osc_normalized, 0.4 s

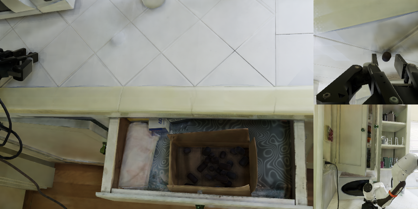R 703 5 28, 45 -48 -75, 73 69 0, 33. Camera 174 -311 711, 38 11 -92, -35 -90 -26

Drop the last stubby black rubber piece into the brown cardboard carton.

[-0.003, 0.003, -0.001, 0.000, 0.000, 0.000, 0.24]
